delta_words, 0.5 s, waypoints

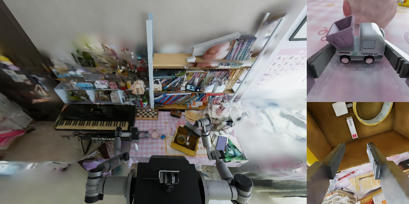R 334 1052 585, 5 96 26, -76 -13 64, 30. L -98 1181 651, 90 39 20, 22 0 -98, 58. Camera 1203, -1 72 70, 100 2 0

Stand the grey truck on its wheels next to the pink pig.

R down 3 near 2 tipaway 0 open 1 L down 5 tipaway 0 close 19
